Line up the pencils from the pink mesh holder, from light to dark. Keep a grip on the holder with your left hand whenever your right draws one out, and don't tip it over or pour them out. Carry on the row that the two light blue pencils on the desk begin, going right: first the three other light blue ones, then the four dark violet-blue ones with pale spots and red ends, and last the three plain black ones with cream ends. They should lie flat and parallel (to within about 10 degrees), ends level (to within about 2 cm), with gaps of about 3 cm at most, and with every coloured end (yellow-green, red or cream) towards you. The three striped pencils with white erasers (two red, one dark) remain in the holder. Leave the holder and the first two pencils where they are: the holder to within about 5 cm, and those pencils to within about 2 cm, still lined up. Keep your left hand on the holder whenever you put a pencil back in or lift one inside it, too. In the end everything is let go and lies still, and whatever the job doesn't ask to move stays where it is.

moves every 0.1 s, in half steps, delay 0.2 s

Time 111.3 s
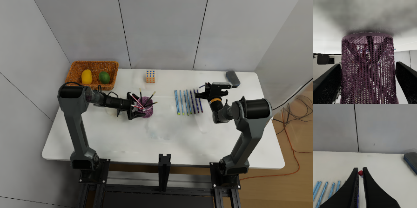C559 R564698401492526596600501508007 L479719381586550511485503599084

R511592435468502498500
R509594440468502498500
R509596445468502498500
R508596452468502498500
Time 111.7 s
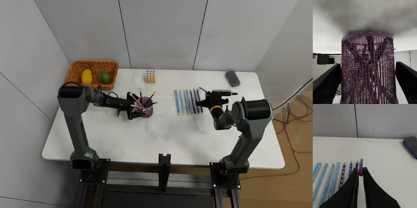C559 R565708392493538592600501507007 L479719381586550511485503599084

R507594454470502497500
R505582464473502500500
R506572471478502500500
R505556478482502500500
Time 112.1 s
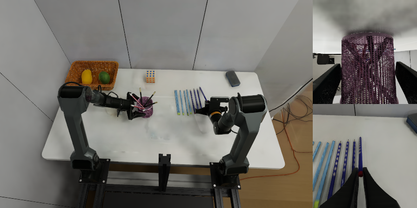C559 R566720386494550586600501506006 L479719381586550511485503599084

R502548481484500499500
R502534486488500499500
R503524488491500500500
R502518490493500499500
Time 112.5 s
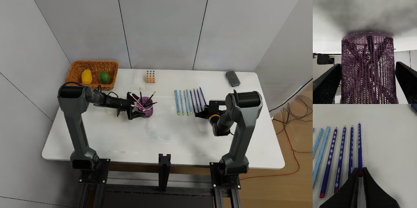C559 R566726385494555584600501506006 L479719381586550511485503599084

R500516491493500499500
R502516490493500499500
R502516490493500499500
R503516492493500499500
R500516491493500499500
R502516490493500499500
R502516490493500499500
R502516490493500499500
R502516490493500499500
R500516491493500499500
R500514491
R503514492
R503514492
R503514492
R501512493
R501512493
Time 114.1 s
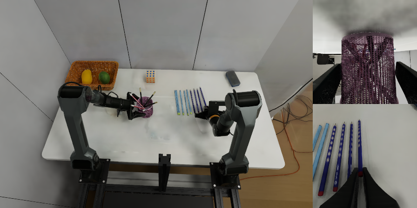C559 R566727384494556583600501506006 L479719381586550511485503599084

R501512493
R501512493
R501512493
R502510495
R502510495
R502510495
R502510486
R503510479
R502510472
R502506477
R503504479
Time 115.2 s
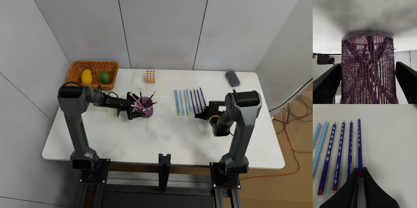C559 R566727383495557582600501506006 L479719381586550511485503599084

R503504479
R502502477
R502500477
R501500484
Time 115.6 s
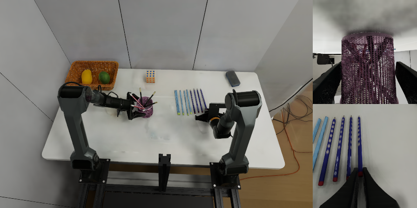C559 R567728380495558581600501506006 L479719381586550511485503599084

R502498490
R500498496
R502500495
R500500496
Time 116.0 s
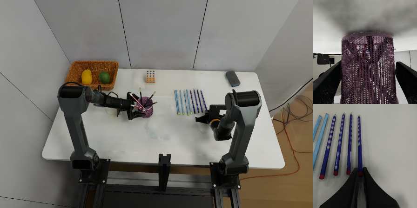C559 R567728378495558581600501506006 L479719381586550511485503599084

R500500496
R501498497
R501498497
R502500495
R502500495
R502498495
R500498496
R500498496
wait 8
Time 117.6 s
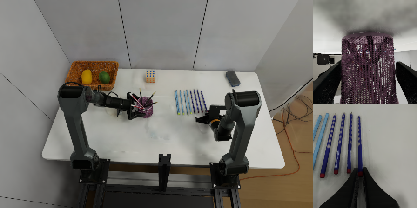C559 R567728378495558581600501506006 L479719381586550511485503599084

hold
hold
hold
R501500502500500500514
R500500500500500500512
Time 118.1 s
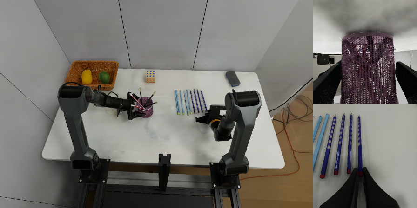C559 R567728378495558582600501506006 L479719381586550511485503599084

R500500500500500500507
hold
hold
hold
